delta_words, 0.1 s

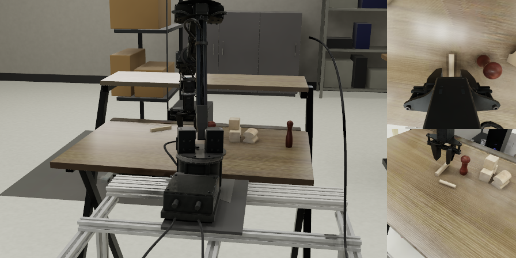R -12 358 1317, 0 100 5, 100 0 -2, 33. Camera 402, 0 26 96, 100 0 0

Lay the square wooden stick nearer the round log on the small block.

R left 1 down 16 near 4 tipnear 1 ccw 1 open 1
